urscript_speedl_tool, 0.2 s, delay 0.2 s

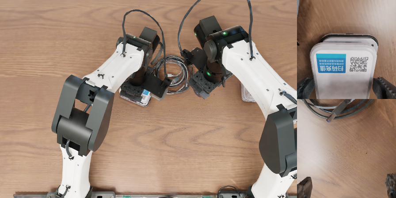R 164 781 311, 0 100 -2, 74 1 67, 79. L -49 855 326, -2 100 -7, -39 -7 -92, 60. Camera 890, -2 95 33, 100 2 0

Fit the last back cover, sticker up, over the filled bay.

speedl(in_tool([0.000, 0.000, 0.000, 0.00, 0.00, 0.00]), a=5) # right
rq_move(48) # right
speedl(in_tool([0.001, 0.000, 0.002, 0.00, 0.00, 0.00]), a=5) # left
rq_move(113) # left
